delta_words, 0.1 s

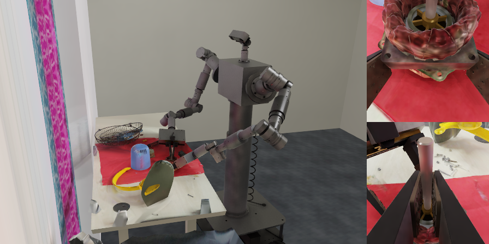R -62 782 1635, 3 46 -89, -99 -9 -8, 8. L -37 838 1609, -59 64 49, 64 1 76, 71. Camera 876, 0 34 94, 100 0 0

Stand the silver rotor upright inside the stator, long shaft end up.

R right 1 up 1 near 3 tipaway 2 close 8 L right 3 down 2 ccw 1 close 40
